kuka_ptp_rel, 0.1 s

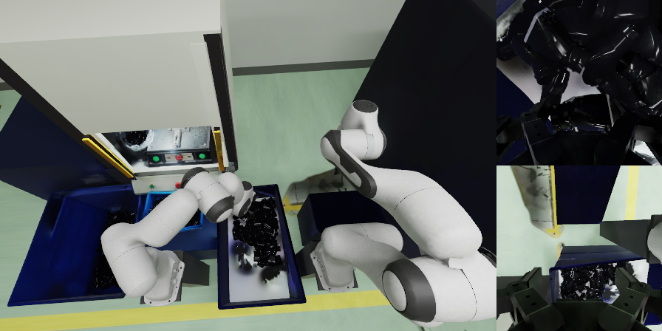R joints -1 -40 1 -155 0 113 46, 324 -387 295, -4 0 -100, -100 2 4, 85. L joints -55 68 2 -108 -25 163 -41, 293 21 -256, -19 10 -98, -55 -83 2, 69. Camera -121 -18 1128, 49 -1 -87, -7 -100 -2

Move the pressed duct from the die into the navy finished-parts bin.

R: GRIP(85.0)
L: PTP_REL {A1 0.03, A2 0.01, A3 0.00, A4 0.08, A5 0.03, A6 -0.12, A7 0.04}
L: GRIP(29.3)
